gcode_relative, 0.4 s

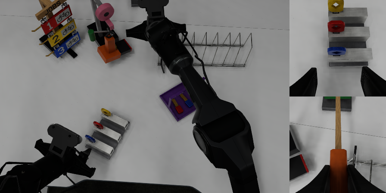R 561 -41 181, 64 11 -76, 17 -98 0, 20. L 202 138 122, 56 -25 -79, -40 -92 0, 51. Camera 4 -54 954, 40 3 -92, 7 -100 0

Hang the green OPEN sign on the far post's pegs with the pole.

T1 G91 G1 X1.1 Y0.9 Z-27.9 A0.1 B-0.2 C0.0 S0.0
T2 G91 G1 X0.0 Y0.0 Z0.0 A0.0 B0.0 C0.0 S50.3
